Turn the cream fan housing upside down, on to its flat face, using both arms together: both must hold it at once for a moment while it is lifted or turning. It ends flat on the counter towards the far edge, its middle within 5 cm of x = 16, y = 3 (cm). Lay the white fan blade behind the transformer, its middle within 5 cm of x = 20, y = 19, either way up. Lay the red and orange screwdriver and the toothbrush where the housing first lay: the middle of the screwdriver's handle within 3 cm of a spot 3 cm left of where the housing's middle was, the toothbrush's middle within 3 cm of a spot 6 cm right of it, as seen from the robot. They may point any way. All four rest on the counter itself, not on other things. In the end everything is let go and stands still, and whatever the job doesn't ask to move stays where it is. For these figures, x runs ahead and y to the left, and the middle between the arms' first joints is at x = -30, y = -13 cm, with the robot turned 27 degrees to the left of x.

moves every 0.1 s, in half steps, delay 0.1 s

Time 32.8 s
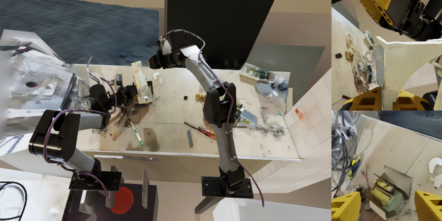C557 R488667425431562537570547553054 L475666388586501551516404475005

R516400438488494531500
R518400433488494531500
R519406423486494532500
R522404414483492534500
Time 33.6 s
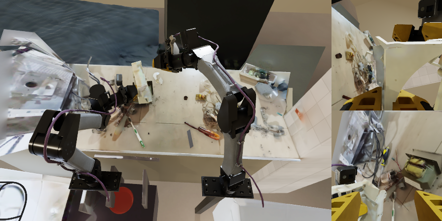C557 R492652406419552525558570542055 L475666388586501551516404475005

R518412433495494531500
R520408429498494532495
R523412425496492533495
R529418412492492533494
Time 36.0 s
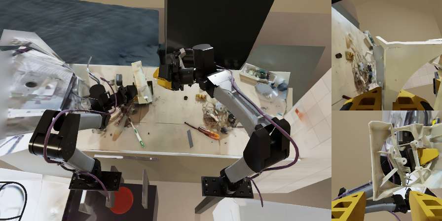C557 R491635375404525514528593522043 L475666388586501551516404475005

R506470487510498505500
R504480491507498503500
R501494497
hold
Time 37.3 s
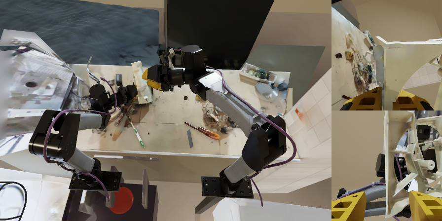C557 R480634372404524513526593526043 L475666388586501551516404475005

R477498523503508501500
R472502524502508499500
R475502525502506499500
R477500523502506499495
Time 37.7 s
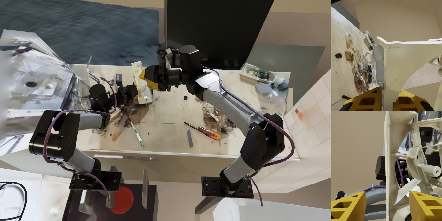C557 R478634373404524514527593526043 L475666388586501551516404475005

R480498524502506499495
R480498521502506499494
R479500520502506499494
R484500519500506500494
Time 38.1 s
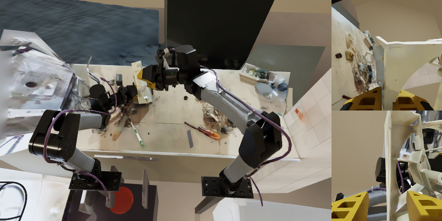C557 R476634373404524514527593526034 L475666388586501551516404475005

R486500520500506500494
R489498521502506499494
R489498521502506499494
R489498521502506499494
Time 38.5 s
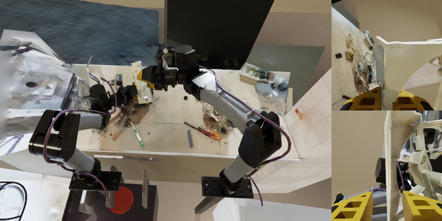C557 R476634374404524514527593526026 L475666388586501551516404475005

R491500520502506499494
R492502514500504500494
R496502509500504500494
R496498505501502502494
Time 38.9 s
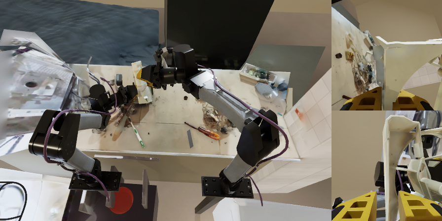C557 R475635376404524516528593525017 L475666388586501551516404475005

R498496501501500502494
R498496501501500502494
R500498500500500500495
R500500500500500500495
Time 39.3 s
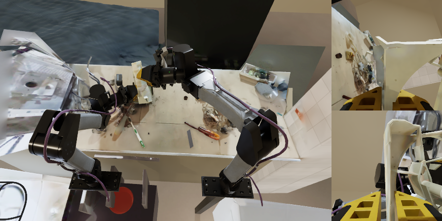C557 R474635376404524517528593525007 L475666388586501551516404475005

R501498497500500500495
R501496497
hold
hold
R501498497500498500507
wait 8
L500502500497500499526
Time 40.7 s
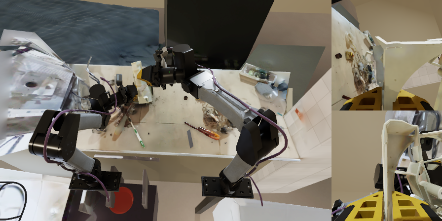C557 R474635376404524517528593525004 L475666388586501551516404475005

L500502500497500499526
L500502500498500501514
R502508499
R502508499
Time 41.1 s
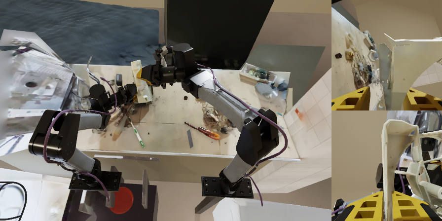C557 R474634376404523516527593526004 L475666388586501551516404476030

R502508499
R501508502 L473498483
R501508502 L446498469
R501508502 L427500453
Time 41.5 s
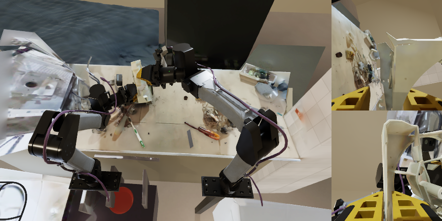C557 R474633376404523516527593526004 L473664387586500551516405475030

R502508499 L446514461
R501508502 L450520460492502507506
R501508502 L442520463489498513506
R501508502 L427518460490492518500
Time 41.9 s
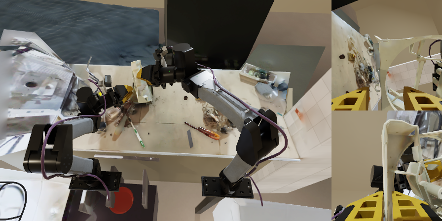C557 R474634376404523516527593526004 L462662383584501555519406473035

R530506496502500496500 L425520466490488522509
R560504491503498493500 L431530472485490525509
R581502486505496492500 L435528478482490525505
R579506484515494486500 L428518478484488528508
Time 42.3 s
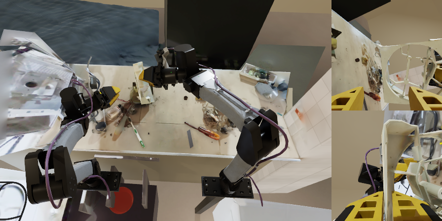C557 R480637377405527516530592525004 L448660380576511564533409476044

R561514477523486479500 L425516473485486530508
R539524476523484479500 L437520473485488525500
R532534483522482475500 L437520470484488524509
R530532488525482475500 L435520470485488525508
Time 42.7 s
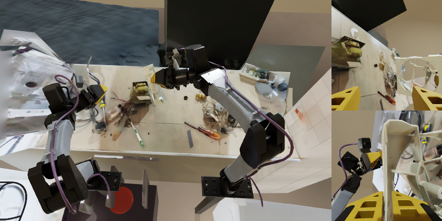C557 R488642375408536514538586535004 L436659378566523571549415482056

R528526497523484477500 L437514473488488523500
R529542501526482473500 L464516480490494515500
R531556505527482467500 L489526486489500505500
R536566509531482462500 L498526489488502500500
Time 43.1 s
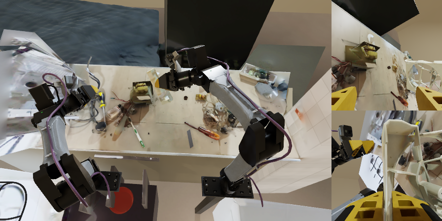C557 R492647375411545510544576549004 L428658375559531575559420487060

R539570514533482459500 L497520495492500498500
R539570518535482458500 L495516499493500497500
R539570521535482458500 L496512500493500497500
R538570524534482456500 L497512502493500497500
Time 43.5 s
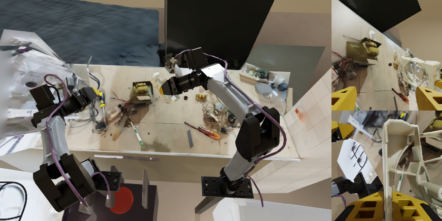C557 R496658376420559510551558564004 L429659374559533574559420488060

R537568527536482455500 L497506502
R536568532536482455500
R533568536536482455500 L498496501
R530570538536482455500 L498498501
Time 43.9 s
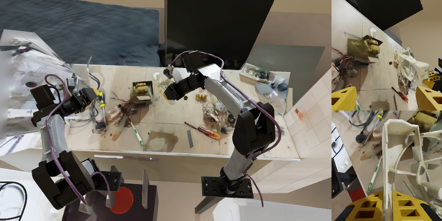C557 R501669380432572514553536577004 L428660375560533573558419489060

R529574541534482456500
R524574544536482455500
R519578547536482455500
R514580550536482455500
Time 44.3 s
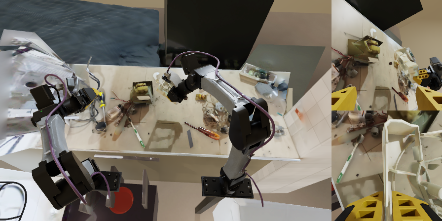C557 R505679386446582519550513585004 L428660375560533573558419489060

R514580554537482457500
R516578558538482456500
R516576561538482456500
R514580562540484457500
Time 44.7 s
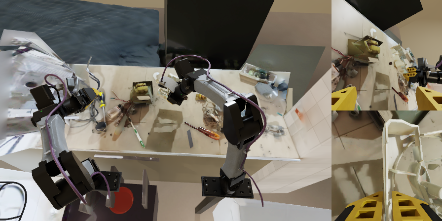C557 R506691392460588527541491591004 L428660375560533573558419489060

R513584560538484458500
R513566548531490467500
R509566541525492475500
R507570535522496482500
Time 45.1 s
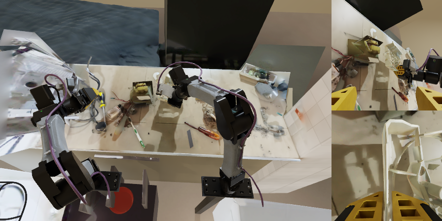C557 R508702397472590535530474592004 L428660375560533573558419489060

R504570530519498486500
R503562520514500489500
R499544517512502493500
R497524518512502497500
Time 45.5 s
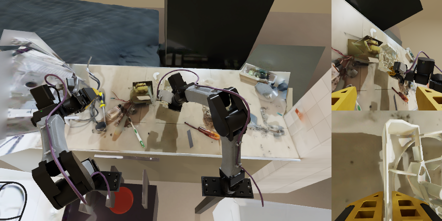C557 R509712398475589537526469591004 L428660375560533573558419489060

R498522515511504498500
R500522512508504498500
R502524508505504497500
R501520506504504495500
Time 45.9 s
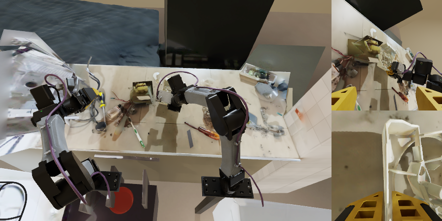C557 R508714400474588540526467591004 L428660375560533573558419489060

R503516505504504495500
R503514505504504495500
R503512505502504496500
R502512503502504496520
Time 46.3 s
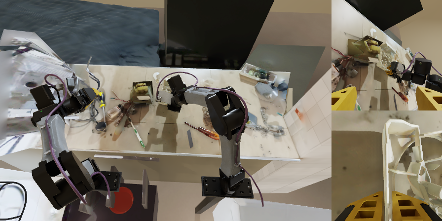C557 R508714400475588540526466590004 L428660375560533573558419489060

R504512502502504496520
R503508501501504497512
R503508498
R502506496
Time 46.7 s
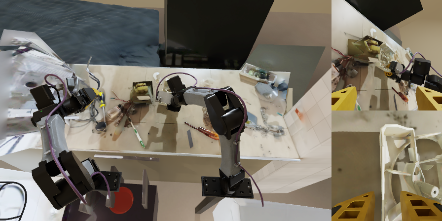C557 R508715401476588542526464590023 L428660375560533573558419489060

R502504496
R508476483
R515450470
R516442469
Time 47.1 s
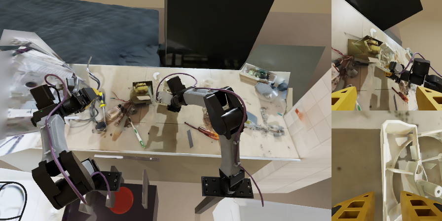C557 R509716400477588541526465590023 L428660375560533573558419489060

R518408468
R519390470
R525386464498502504500
R521414469
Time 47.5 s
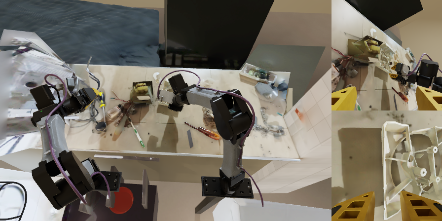C557 R511705396477587542527464589023 L428660375560533573558419489060

R541442459490506503506
R556460450488508507506
R572468433485512509500
R561470442486510511500
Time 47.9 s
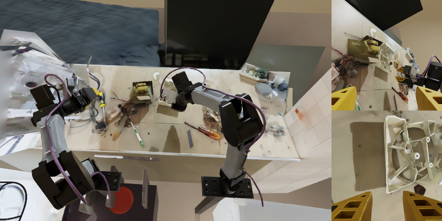C557 R517701391478589540530467590029 L428660375560533573558419489060

R553476442487508513507
R553482437485508514507
R565488426482510516500
R551482441486508516500
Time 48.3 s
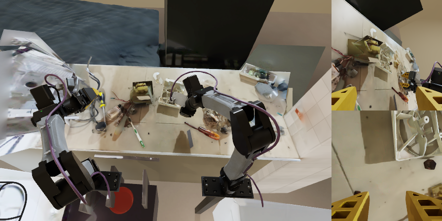C557 R527701383478591536536473589035 L428660375560533573558419489060

R547482439486506516506
R547486434484504517506
R559490424482506516500
R546486437485504514500
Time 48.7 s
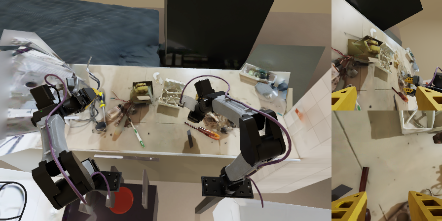C557 R537702376476591533544480588041 L428660375560533573558419489060

R544488434485502514506
R545490428484500517506
R554494420483502518500
R542490430485500514500
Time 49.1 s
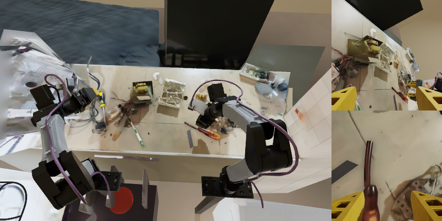C557 R547703369474592530551487585046 L428660375560533573558419489060

R527490437488496514506
R520490441488496514506
R520490441488496514500
R517488447489496513500
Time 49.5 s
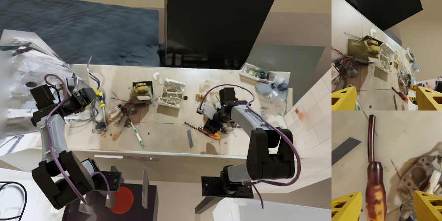C557 R553703364472592527554492584052 L428660375560533573558419489060

R510488452491494512500
R503488456491494512500
R502488457493496511500
R501486460493496511500
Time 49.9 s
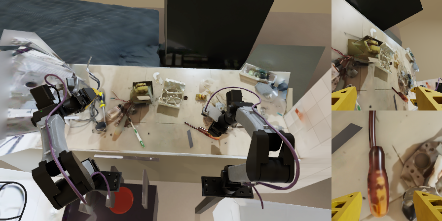C557 R557704361471593525555495584052 L428660375560533573558419489060

R501486460493496511500
R500486462493496511500
R497486464493496511500
R491486466495496510500
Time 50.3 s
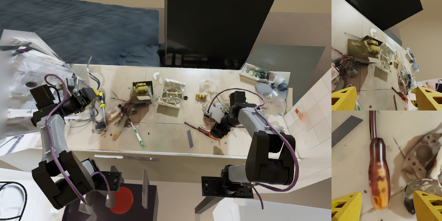C557 R559704359471593523555496583052 L428660375560533573558419489060

R487486471496494512500
R485484472497494511500
R486484473497496511500
R486484473496496509500
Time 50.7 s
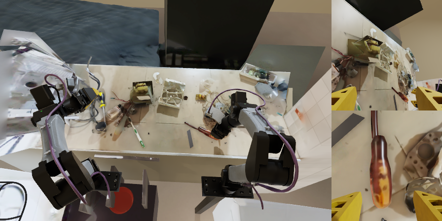C557 R559704358470592523555497584052 L428660375560533573558419489060

R488488477496496509500
R491496482494498506500
R495500489495498503500
R499500494
